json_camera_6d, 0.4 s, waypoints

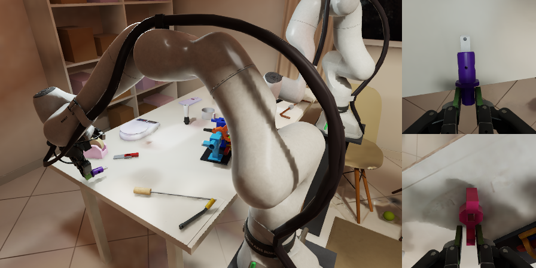R 244 26 1245, -13 74 65, -85 25 -46, 18. L -431 151 961, 11 81 58, 75 32 -58, 18. Camera 642, -1 -88 -48
{"right": {"position": [0.244, 0.026, 1.245], "rotation": [0.506, 0.617, -0.602, -0.853, 0.253, -0.457], "gripper": 0.018}, "left": {"position": [-0.431, 0.151, 0.961], "rotation": [0.653, -0.496, 0.572, 0.750, 0.318, -0.581], "gripper": 0.018}}

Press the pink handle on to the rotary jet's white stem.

{"right": {"position": [0.241, 0.016, 1.238], "rotation": [0.508, 0.616, -0.602, -0.852, 0.258, -0.455], "gripper": 0.000}, "left": {"position": [-0.431, 0.151, 0.961], "rotation": [0.653, -0.496, 0.573, 0.750, 0.318, -0.580], "gripper": 0.000}}
